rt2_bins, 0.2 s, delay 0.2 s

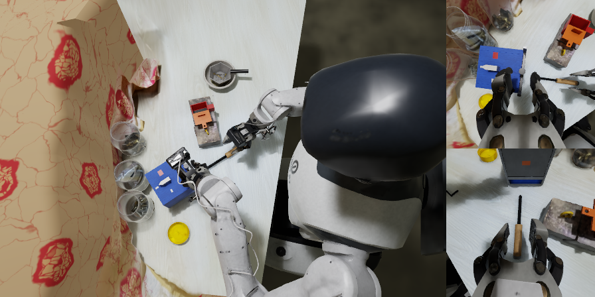R 310 -132 77, 54 61 -57, 74 -67 -1, 43. L 433 -1 187, 56 -40 -72, -60 -80 -3, 35. Camera 269 191 1206, 6 -27 -96, -98 -20 0

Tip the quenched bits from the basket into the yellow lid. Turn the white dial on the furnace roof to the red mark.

0 128 120 141 128 129 124 162 130 130 129 134 127 120 185
